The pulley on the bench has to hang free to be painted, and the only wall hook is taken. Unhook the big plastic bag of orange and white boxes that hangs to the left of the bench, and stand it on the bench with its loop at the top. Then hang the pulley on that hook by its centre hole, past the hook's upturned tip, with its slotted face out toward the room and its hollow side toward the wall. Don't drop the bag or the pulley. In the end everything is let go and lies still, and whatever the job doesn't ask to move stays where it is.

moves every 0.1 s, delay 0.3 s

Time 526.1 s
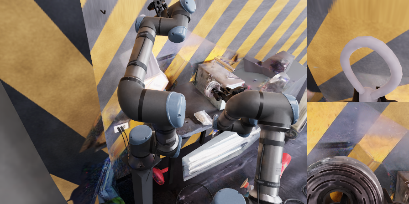C541 R597704525450500587587501550044 L488621536434558548559501581025

L577528543
L573525542
L570523542500500501490
L565519542500501502490
L562516542
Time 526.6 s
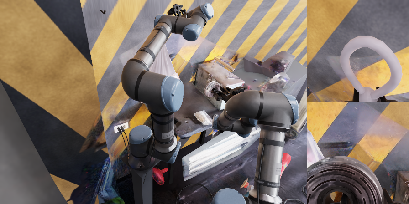C541 R597704525450500587587501550044 L511631549434558548559501580024

L557513542499501503490
L553511542499501503490
L550509541498502503490
L547507541498502503490
L547507540498502502490
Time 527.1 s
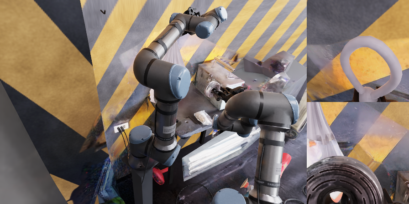C541 R597704525450500587587501550044 L531638562433557548560503580024

L546507540498502502490
L544506539498502502490
L542505538498502502490
L538505534498502502490
L535505531498502502490
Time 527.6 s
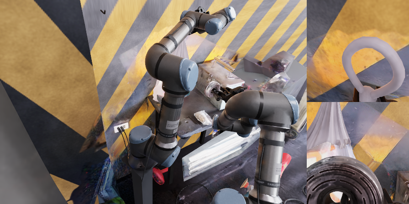C541 R597704525450500587587501550044 L544641575432557547561507579024

L532505528498502502490
L530504526499502502490
L528504524499501502490
L527503523499501502490
L522502518
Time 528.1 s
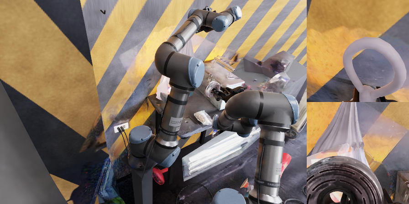C541 R597704525450500587587501550044 L555644585432557547562511577024

L518501514
L512500509
L508500505
L505500503
L504499501
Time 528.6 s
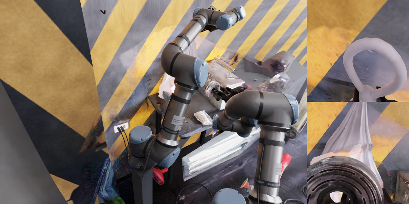C541 R597704525450500587587501550044 L562645592431556546563514577024

L503499500
L503499500
L502499500
L502499500
hold
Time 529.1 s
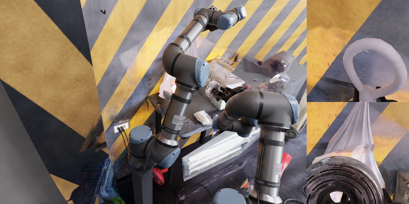C541 R597704525450500587587501550044 L563645593431556546563514577024

hold
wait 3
L499499500500500501540
L499499500500500501540
L499499500500500501540
L499499499500500501540
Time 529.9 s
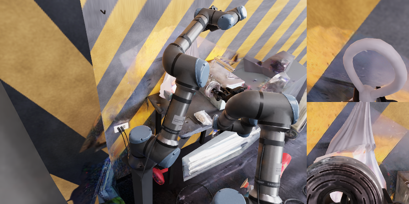C541 R597704525450500587587501550044 L564645593431556547563513577024

L499501499499501500540
L500501499499501500529
L500501499499501500514
L500500499499500500514
L503500496500502500506
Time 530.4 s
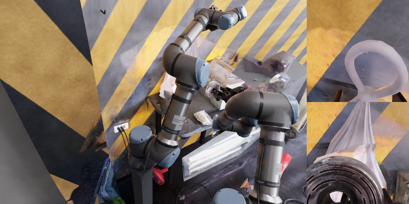C541 R597704525450500587587501550044 L564645593431555547563513577064

L507501492500503500500
L517502480500508500500
L527504469499513500500
L534508450492523499500
L538512434485531499500
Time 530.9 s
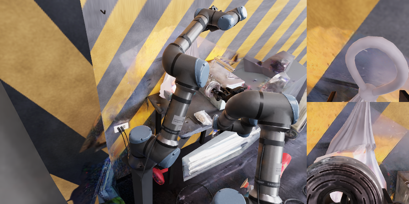C541 R597704525450500587587501550044 L565645592432555548565514575079

L539516420476538500500
L538519411470543500500
L536521407466547501500
L535523406464549501500
L532526410463550500500
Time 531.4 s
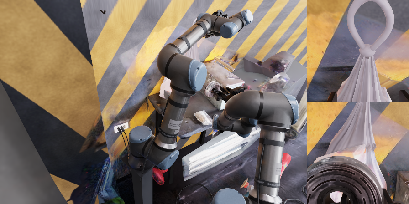C541 R597704525450500587587501550044 L575648574448564556583523551079

L529529414463551500500
L525534422464551500500
L521538428464552499500
L517543436465552499500
L513546441465552499500
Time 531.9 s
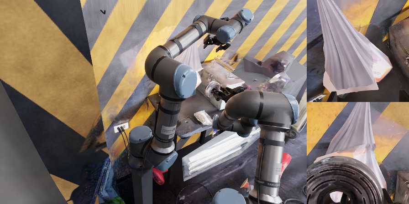C541 R597704525450500587587501550044 L585656547475585547595532493079

L511545448468549498500
L509543452470546498500
L507536460474539498500
L506531466477533499500
L504523475483525499500
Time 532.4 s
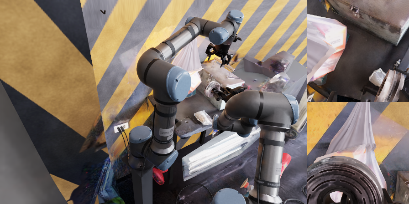C541 R597704525450500587587501550044 L589668530494597524578520441079

L503518482487518499500
L502513489492511500500
L501508494495506500500
L500505497497503500500
L500503499
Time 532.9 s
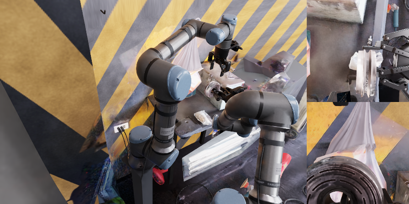C541 R597704525450500587587501550044 L591676520500600503554503416079

L500502500
L500502501
L500502501
hold
hold
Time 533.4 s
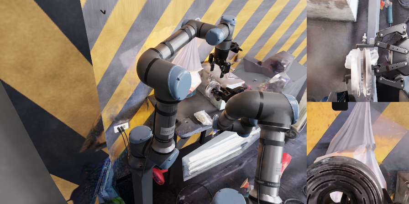C541 R597704525450500587587501550044 L591678519500600500551500414079

hold
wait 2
L499504501501500500496
L499508501
L497521502501500500485
L496533502500500500485
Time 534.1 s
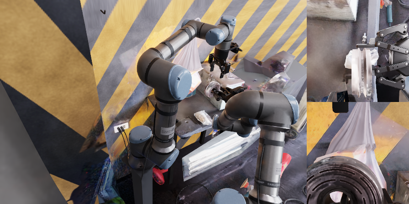C541 R597704525450500587587501550044 L591678519500600499551499414079

L496540502500501500486
L496545501500501500486
L497545500
L498543500
L499535499
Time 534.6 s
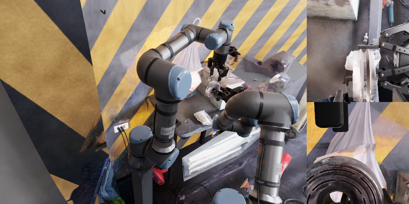C541 R597704525450500587587501550044 L591685520500600500551500414064

L499528499
L499519499500500500460
L499511500500500500460
L500506500500500500460
L500503500
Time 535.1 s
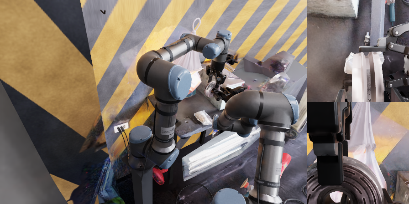C541 R597704525450500587587501550044 L590697520500600500550500414061

L500502500500500500460
L500502500500500500463
L500501500500500500463
L500501500500500500463
hold
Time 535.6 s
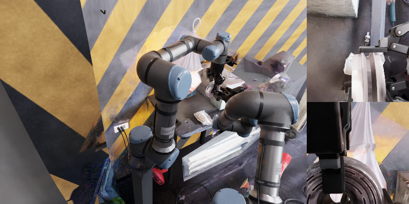C541 R597704526450500587587501550044 L590699520500600500550500414037

R500499500500500500514
R500499500500500500507
R500499500500500500507
R500499500500500500507
R502499496
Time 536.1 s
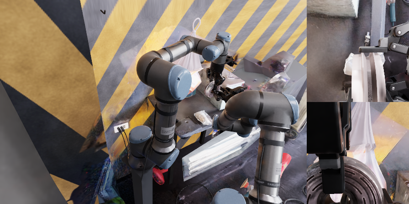C541 R597704526450500587587501550044 L590699520500600500550500414037

R505500492
R509500485
R513500479
R515500475
R517500472
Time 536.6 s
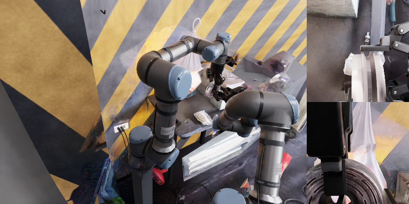C541 R597704524450500587587501550051 L590699520500600500550500414037

R520501465500501500513 L498495499
R523502459500501500513 L497491498
R524502457500500500524 L493479496
R524502457500500500524 L488468495
R520502464500500500517 L474455495498502503490
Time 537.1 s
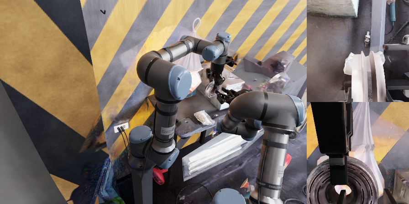C541 R601703517450500587587500550051 L590699520500600500550500414037

R516502472500500500515 L461446494497503505490
R511502481500500500506 L444439495494505509490
R507502489 L431434496493506512490
R504501494 L422432496491507514490
R502501497 L416430497491508515490
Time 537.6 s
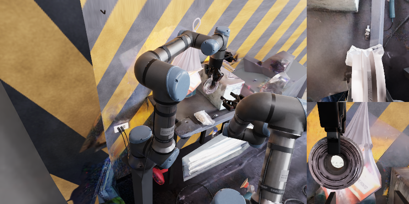C541 R608703506450500587587500550076 L584690518498600498549500413037

R501501498 L414430496490508516490
R501502499 L412429496490509516490
L412429496490509516490
L411429497489509516490
L411430497489509517490
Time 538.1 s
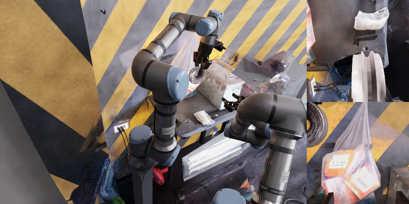C541 R609703504450499587587500550079 L561670517483598490543498410037

L411431498489509517490
L410432499488509518490
L410432500488510518490
L409432501488510519490
L409433502487510520490
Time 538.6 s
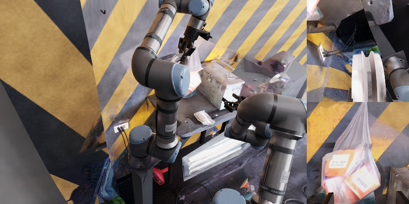C541 R609703504450500587587500550079 L532647516463591481535495406037

L409433504487510521490
L408434505486511521490
L408434506486511522490
L408435507486512522490
L407435508485512523490
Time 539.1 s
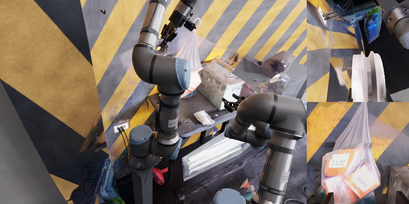C541 R609704504450500587587500550079 L507628516445580475527489404037

L407436508485512523490
L410438509485512523490
L413440509485511522490
L422446508487510520490
L429451507488509519490
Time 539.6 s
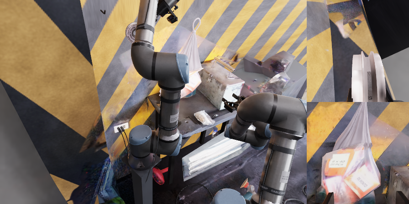C541 R609704504450500587587500550079 L479609518425561473519480404037

L441458505490508516490
L450465505492507513490
L463474504494505510490
L473480502496504507490
L483487501497502505490
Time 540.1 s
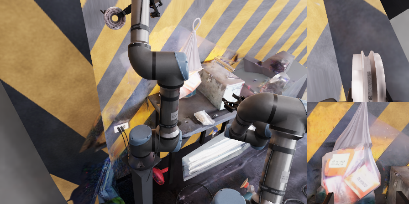C541 R609704504450500587587500550079 L456594521412540474514471405037

L490492501498501503490
L495496500
L497498500
hold
hold
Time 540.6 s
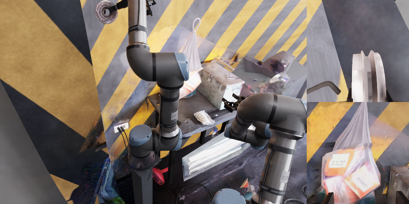C541 R609704504450500587587500550079 L448588521409533476513467406037

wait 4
L498500504
L496500509
L493501515499500500490
L490501521
L490504522
L491506521498500500490
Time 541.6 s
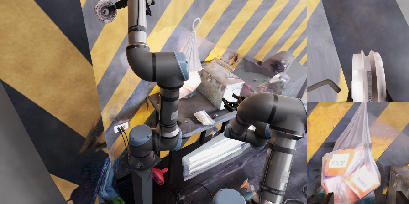C541 R609704504450500587587500550079 L447588522408532476513467406037

L493508519
L495509517497500499490
L496510517496499499490
L497510516496499499490
L497509516500498500490
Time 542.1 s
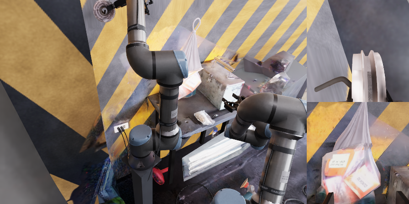C541 R609704504450500587587500550079 L444589528408532475513466407037

L497508515504497500490
L496507513510498501490
L496506511515498502490
L496505509518499502490
L496503507520499503490
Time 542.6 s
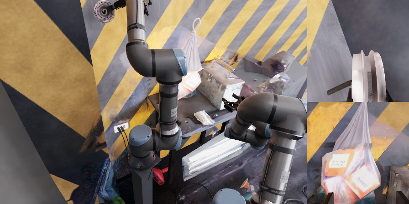C541 R609704504450500587587500550079 L443591532409532474514465407037

L496505506521500503490
L496507505521500503490
L497509504519501503490
L498509503516501502490
L499507502511501502490
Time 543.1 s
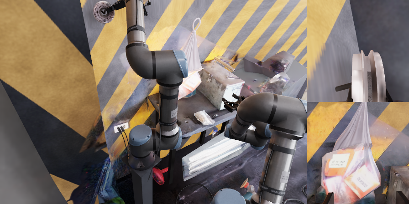C541 R609704504450500587587500550079 L442593535408534480516484403037

L499505501507501501490
L500502500503500501490
hold
hold
hold
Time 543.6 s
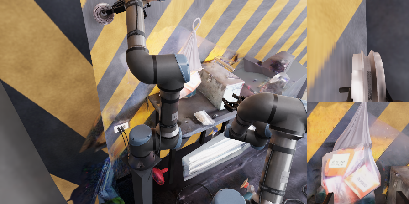C541 R609704504450500587587500550079 L441595536407534485515497401037

hold
hold
hold
L500501500500500499514
L500501500501500499513
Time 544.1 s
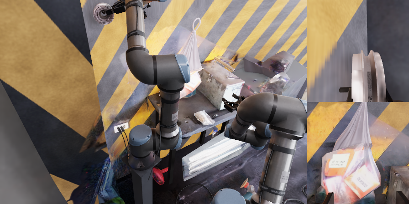C541 R609704504450500587587500550079 L441595536407534485515498401037

L500501500501500499513
L500501500501500499513
L501501500500500500510
hold
L504502504500503500500
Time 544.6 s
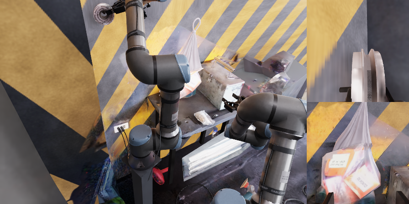C541 R609704504450500587587500550079 L441595536407534485515498401045

L507502507500506500500
L512502513500512500493
L517502517500516500493
L525502516500516500491
L532503513500515500490
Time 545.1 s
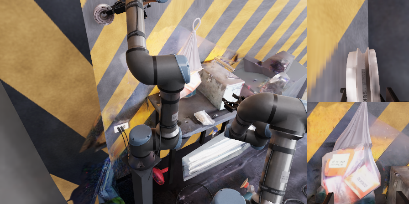C541 R609704504450500587587500550079 L442595536407534487513498401050

L543503505500511500504
L552503497500507500500
L560500484500504500521
L565495474500502500522
L561494470500501501528
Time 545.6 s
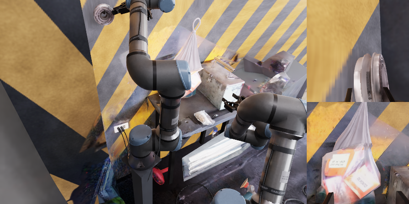C541 R609704504450500587587500550079 L450596540406535501499498400041

L556492468500500501526
L543493473500500501518
L533494479500500501516
L521496486500500500505
L513497492
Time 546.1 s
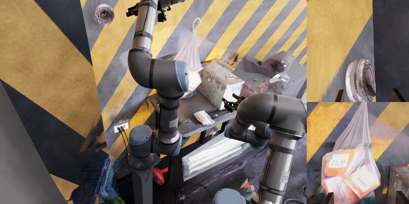C541 R609704504450500587587500550079 L468595534406535503496498400068

L507498497
L504499499
L502499500
hold
hold
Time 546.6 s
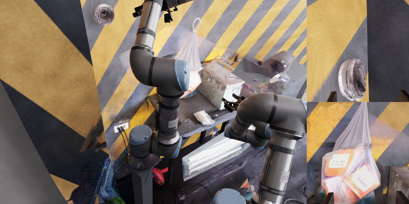C541 R609704504450500587587500550079 L474594529406535503496498400079

hold
hold
hold
hold
hold
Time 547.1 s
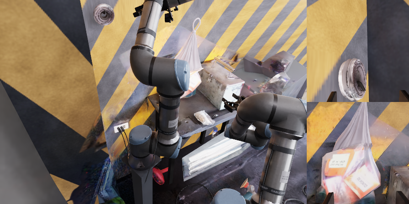C541 R609704504450500587587500550079 L475594529406535503496498400079

hold
hold
hold
hold
hold
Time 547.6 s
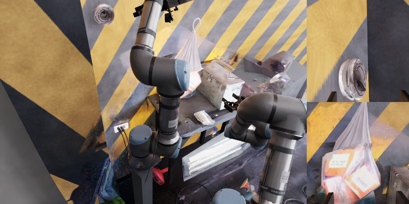C541 R609704504450500587587500550079 L475594529406535503496498400079

hold
hold
hold
hold
hold
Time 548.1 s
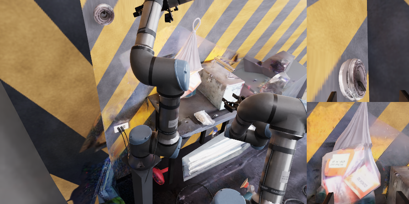C541 R609704504450500587587500550079 L475594530406535503496498400079

done
